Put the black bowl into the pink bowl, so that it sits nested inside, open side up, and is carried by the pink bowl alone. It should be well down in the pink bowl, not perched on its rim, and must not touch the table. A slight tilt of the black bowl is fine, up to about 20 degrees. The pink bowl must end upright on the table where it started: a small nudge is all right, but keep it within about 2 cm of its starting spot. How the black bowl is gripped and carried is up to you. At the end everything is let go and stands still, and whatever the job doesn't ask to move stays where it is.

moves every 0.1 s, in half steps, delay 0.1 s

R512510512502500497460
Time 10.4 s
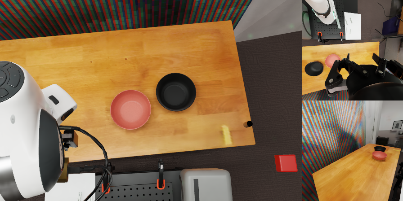C576 R435651256479596480402478498088e489579157

R523520523502500492460
R548540545505500487460
R566554565506500485464
R585572583507500484474
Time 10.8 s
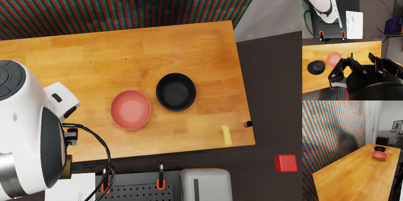C576 R439654259483597482402482498059e488578159

R599584596508498482484
R607592601508498479494
R610596605508498479500
R608598604509498477500
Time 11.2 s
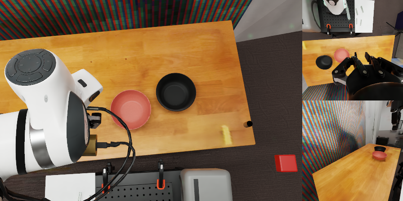C576 R453666272492599486400492499038e486576167

R608598604509496477500
R607600601509496477500
R606600600509496477500
R606602600509496477500
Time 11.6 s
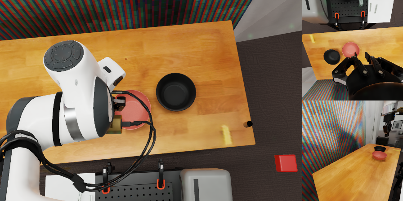C576 R469681287504600491400504498038e484575181

R604604599509498477500
R602606598508500479500
R600608599508502479500
R597612599507502481500
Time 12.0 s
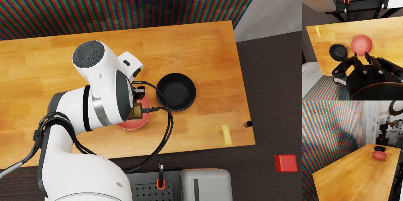C576 R485697299516599496401516497038e485576197

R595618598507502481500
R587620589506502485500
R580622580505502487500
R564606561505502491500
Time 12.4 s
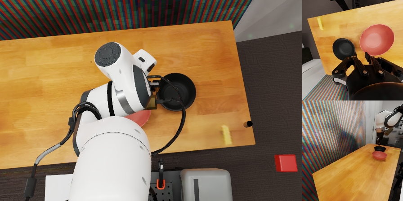C576 R499714310525597499403525497038e488581215

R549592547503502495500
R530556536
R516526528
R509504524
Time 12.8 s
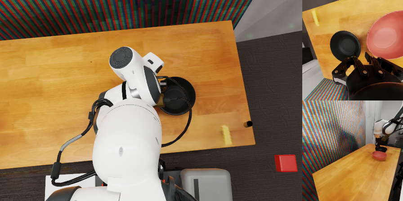C576 R505728314526596498404526498038e490587227

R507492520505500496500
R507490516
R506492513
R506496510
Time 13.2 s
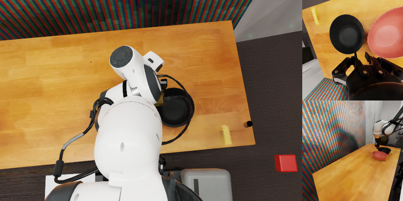C576 R506729316527596499404527498038e490588229

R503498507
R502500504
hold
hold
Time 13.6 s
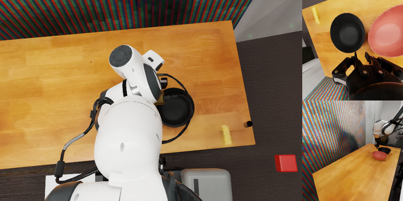C576 R506728317528596500404528498038e490588229

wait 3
R501502498500512500500
R502500497500524500500
R502502492499542502500
R503502488497554501500
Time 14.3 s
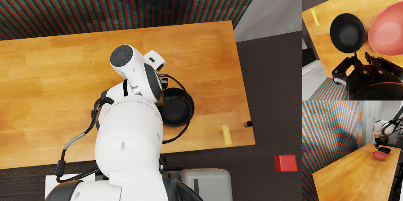C576 R507728317528596500404528505038e490588229

R500508484496564502500
R500512484496570502500
R500522484496568502500
R500528484495564501500
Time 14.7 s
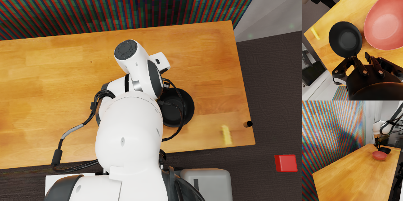C576 R508730316526596492410527534038e490590231

R502536485495550501500
R501540487495538501500
R499538486495524501500
R498536487495514501500
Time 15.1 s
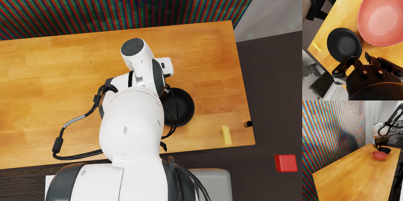C576 R510735314524596486421527555038e490593235

R496528491496508502500
R494522494498506503500
R493514496498504503500
R492506498
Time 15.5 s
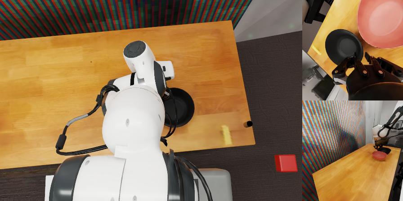C576 R511739313524596484423529557038e490595238

R491502499498504503463
R491500499498504503463
R490500497498504503466
R490502497498504503476
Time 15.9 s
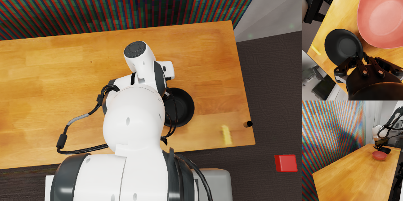C576 R511740313524596484423528558019e491595238

R493502496498502503486
R496500495499500502495
R498484496499500502495
R498466496497498501495
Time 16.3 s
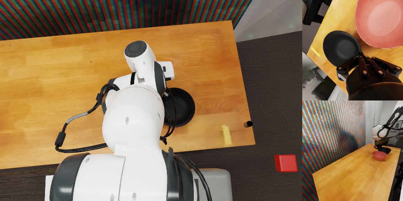C576 R510740313522596484424528559005e490595238

R499432495
R501400494
R501380494
R501372491
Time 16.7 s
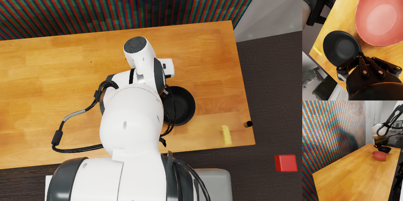C576 R510734314522596483424528559005e490593236

R499404486
R499440483
R499472483
R500490481
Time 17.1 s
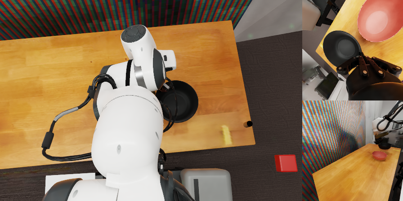C576 R510721315522596484424528559005e489588229

R500494481
R500492484
R500488488
R500488493
